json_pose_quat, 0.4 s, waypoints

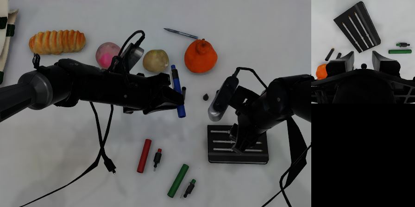R 288 -154 118, 13 18 -98, -85 52 -2, 38. L 322 -14 190, 10 -82 -56, -3 56 -83, 14. Camera -1 6 841, 44 2 -90, 0 -100 -3
{"right": {"position": [0.288, -0.154, 0.118], "rotation": [0.099, -0.487, 0.866, 0.045], "gripper": 0.038}, "left": {"position": [0.322, -0.014, 0.190], "rotation": [0.040, -0.036, 0.882, -0.468], "gripper": 0.014}}

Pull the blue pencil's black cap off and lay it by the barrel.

{"right": {"position": [0.315, -0.116, 0.179], "rotation": [0.200, -0.246, 0.938, 0.142], "gripper": 0.040}, "left": {"position": [0.323, -0.014, 0.190], "rotation": [0.041, -0.036, 0.882, -0.468], "gripper": 0.000}}
